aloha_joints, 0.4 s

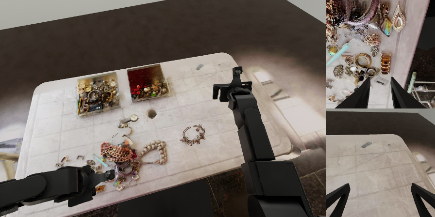R joints -6 8 0 -86 0 0 33, 616 -271 150, 86 -9 -50, -2 -99 15, 99. L joints 9 -61 -75 113 23 -6 -57, 239 272 62, 0 0 -100, -96 -27 0, 32. Torso joints 20. Base. Camera 217 27 650, 50 -2 -87, -2 -100 1
[0.161, -1.072, -1.305, 1.976, 0.404, -0.110, -0.996, 0.32, -0.113, 0.139, -0.007, -1.508, 0.009, 0.001, 0.582, 0.99, 0.020, 0.000, 0.000, 0.000]

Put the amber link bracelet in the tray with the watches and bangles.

[0.128, -1.046, -1.285, 1.936, 0.386, -0.133, -0.984, 0.33, -0.113, 0.139, -0.007, -1.508, 0.009, 0.001, 0.582, 0.99, 0.020, 0.000, 0.000, 0.000]
